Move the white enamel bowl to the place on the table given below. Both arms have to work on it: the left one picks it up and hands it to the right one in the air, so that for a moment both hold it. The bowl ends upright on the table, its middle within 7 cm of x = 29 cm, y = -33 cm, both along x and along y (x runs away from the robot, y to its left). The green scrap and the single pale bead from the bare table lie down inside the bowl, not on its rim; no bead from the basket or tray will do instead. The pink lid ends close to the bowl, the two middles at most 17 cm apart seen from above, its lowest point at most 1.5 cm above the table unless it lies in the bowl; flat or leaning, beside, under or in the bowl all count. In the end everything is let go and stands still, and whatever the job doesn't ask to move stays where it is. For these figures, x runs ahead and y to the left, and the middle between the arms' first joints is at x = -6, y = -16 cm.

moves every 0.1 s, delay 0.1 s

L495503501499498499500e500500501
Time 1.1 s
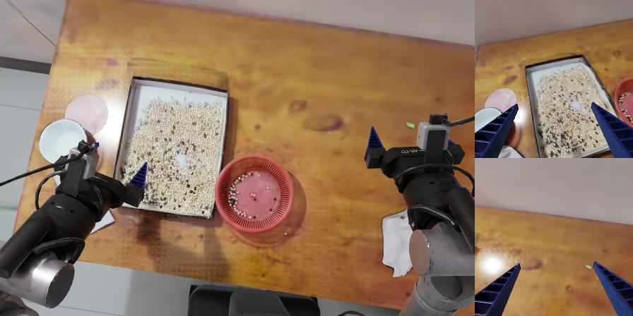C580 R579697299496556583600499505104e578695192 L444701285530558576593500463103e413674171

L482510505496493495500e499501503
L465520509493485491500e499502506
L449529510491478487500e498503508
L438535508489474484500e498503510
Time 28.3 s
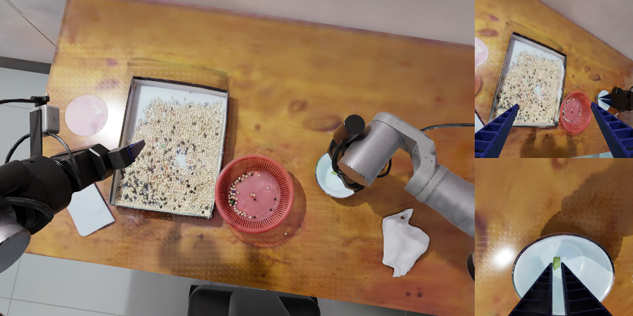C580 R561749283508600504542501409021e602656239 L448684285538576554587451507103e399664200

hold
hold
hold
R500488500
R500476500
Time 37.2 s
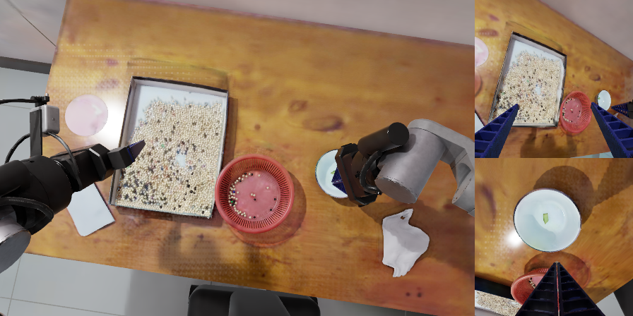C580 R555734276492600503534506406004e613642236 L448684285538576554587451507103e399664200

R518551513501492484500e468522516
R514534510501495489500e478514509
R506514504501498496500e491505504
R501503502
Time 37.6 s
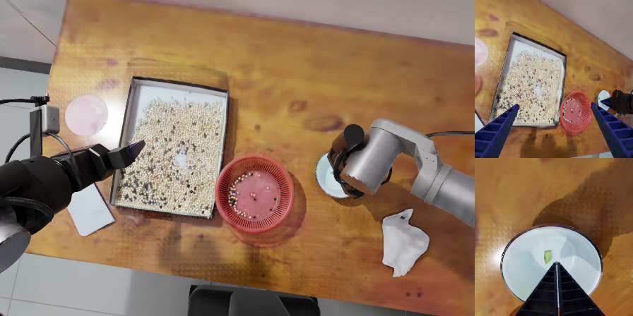C580 R561749279507600503542500409004e604649241 L448684285538576554587451507103e399664200

R500499501
hold
hold
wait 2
R499500500500500500519
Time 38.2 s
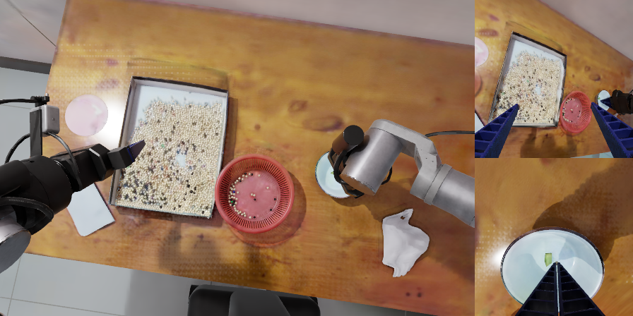C580 R561749280507600504542501409004e604648241 L448684285538576554587451507103e399664200

R499500500500500500519
R500500500500500500513
hold
hold
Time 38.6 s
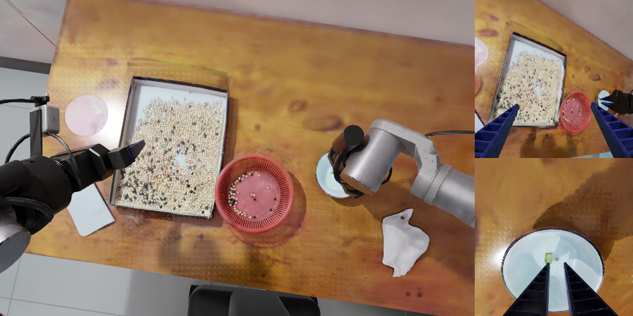C580 R561749280507600504542501409022e604648241 L448684285538576554587451507103e399664200

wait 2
R500486500
R500473500
R513461502
R526457500
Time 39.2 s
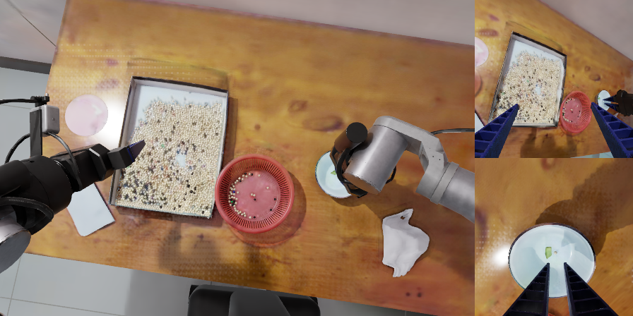C580 R562742279507600504542500409022e607644241 L448684285538576554587451507103e399664200

R539460501
R543466500
R547468499500500499506
R546467499500500500506
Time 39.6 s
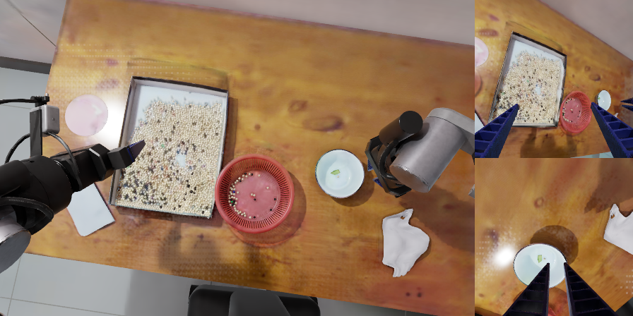C580 R578727278507600503543500410023e618633233 L448684285538576554587451507103e399664200

R546467500500501500505
R547467500
R546467501
R547467500
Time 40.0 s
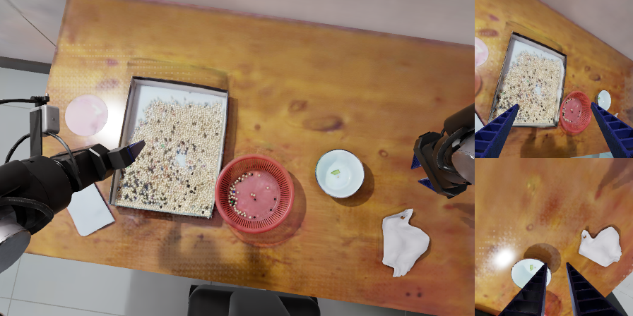C580 R596713277507600503543499410028e626624224 L448684285538576554587451507103e399664200

R528481501
R509494501
hold
hold
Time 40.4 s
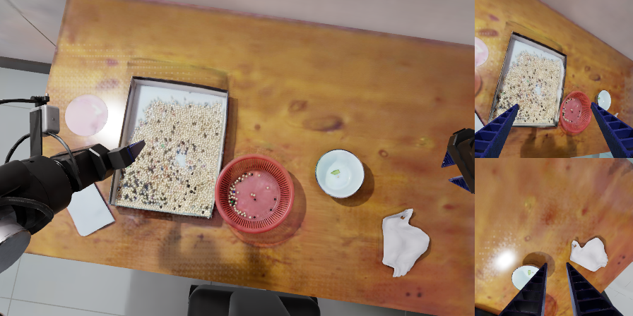C580 R606707277508600503542500409028e628620219 L448684285538576554587451507103e399664200

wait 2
L498501503e500501501
L493504511501498499500e502502503
L487508522501496499500e503505506
L480514531501495499500e505507511
L474520538502494500500e507509513
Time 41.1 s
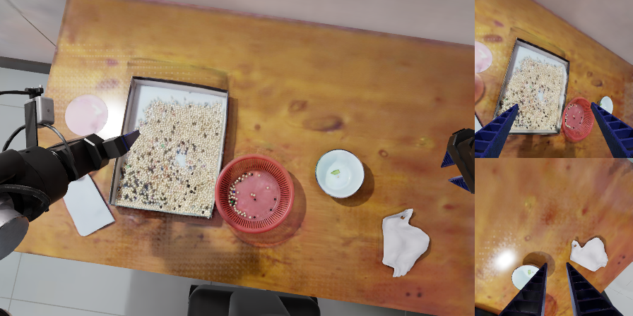C580 R606707277508600503542500409028e628620219 L444686291536575556587451509103e400665202

L469529540501493501500e509510515
L466538540500493503500e510510517
L464547538499493506500e511510519
L464555534497494508500e512510521
